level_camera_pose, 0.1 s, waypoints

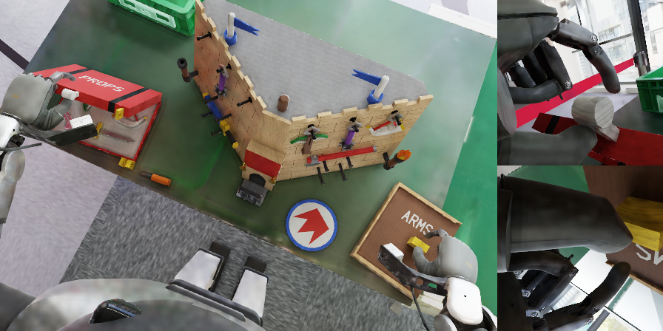R 407 899 31, 0 100 0, 59 0 81, 30, tips 97 96 121, 80 155 119, 44 105 59, 26 112 67, 5 111 69. L -401 784 363, 17 86 49, -27 52 -81, 37, tips 47 -97 137, 37 -164 131, 12 -108 69, -7 -113 76, -29 -111 74. Camera 974, 0 97 24, 100 0 0
R602725258500600500559500581030t500500500i500500500m500500500r500500500l500500500 L400696341517586549473552419037t500500500i500500500m500500500r500500500l500500500

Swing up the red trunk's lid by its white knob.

R602725258499600499558501581034t500501500i500499500 L403691350515589543471545416036t500499500
